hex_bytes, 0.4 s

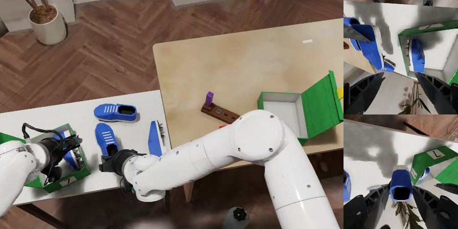R -194 959 381, -52 68 52, -85 -37 -38, 44. L -325 919 406, 16 81 56, -91 34 -24, 74. Camera 1051, 0 88 48, 100 0 0

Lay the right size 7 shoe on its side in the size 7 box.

70280B7D44FD6618D0FFF8805E7783A957808C40A8
